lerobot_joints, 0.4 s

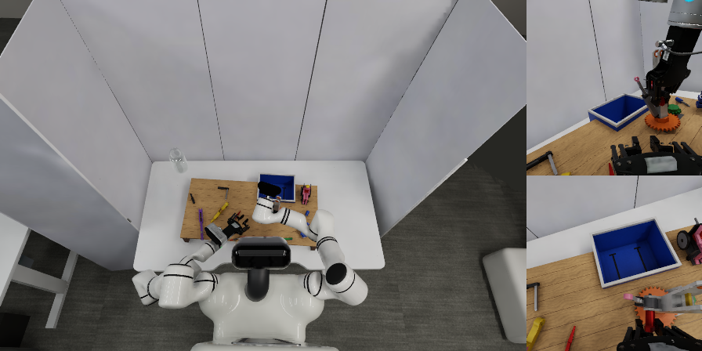R joints 66 118 -121 -76 -152 -97 267, 385 -39 184, 35 -9 -93, -31 -95 -3, 22. L joints -4 -100 144 69 155 -30 -176, 356 74 158, 71 -65 -26, -69 -72 -10, 22. Camera -162 13 1510, 48 -2 -87, -1 -100 2
{"right_j1.pos": 65.5, "right_j2.pos": 117.5, "right_j3.pos": -121.1, "right_j4.pos": -75.7, "right_j5.pos": -151.6, "right_j6.pos": -96.7, "right_j7.pos": 267.5, "right_grip.pos": 35, "left_j1.pos": -4.2, "left_j2.pos": -100.5, "left_j3.pos": 144.3, "left_j4.pos": 69.0, "left_j5.pos": 155.2, "left_j6.pos": -29.6, "left_j7.pos": -176.4, "left_grip.pos": 36}

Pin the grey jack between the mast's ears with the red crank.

{"right_j1.pos": 66.9, "right_j2.pos": 116.5, "right_j3.pos": -119.5, "right_j4.pos": -79.3, "right_j5.pos": -150.0, "right_j6.pos": -102.0, "right_j7.pos": 268.7, "right_grip.pos": 35, "left_j1.pos": -4.3, "left_j2.pos": -94.6, "left_j3.pos": 141.2, "left_j4.pos": 79.4, "left_j5.pos": 152.1, "left_j6.pos": -15.7, "left_j7.pos": -178.0, "left_grip.pos": 35}
